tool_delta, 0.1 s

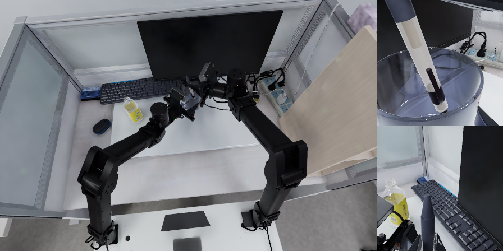R -4 594 487, -91 16 38, 39 4 92, 10. L -4 686 480, 67 12 73, 74 -1 -68, 74. Camera 881, -2 89 46, 100 2 0

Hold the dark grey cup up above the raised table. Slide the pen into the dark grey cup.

R494499499501502498490 L500500500500500500486
